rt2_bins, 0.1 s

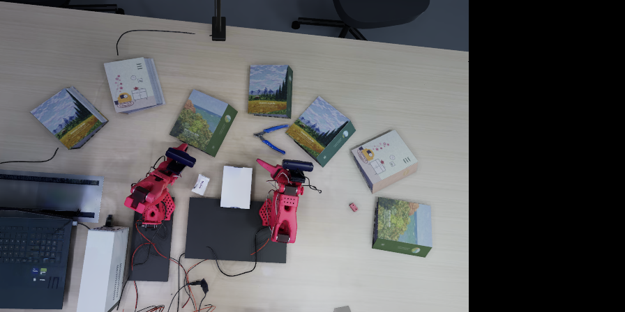R 126 -197 38, 48 -5 -88, -41 -89 -18, 115. L 182 118 29, 72 -28 -64, -63 14 -77, 10. Camera -3 -5 945, 17 -4 -98, 6 -100 5

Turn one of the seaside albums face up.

0 128 128 128 128 128 128 0 131 136 128 128 129 139 165
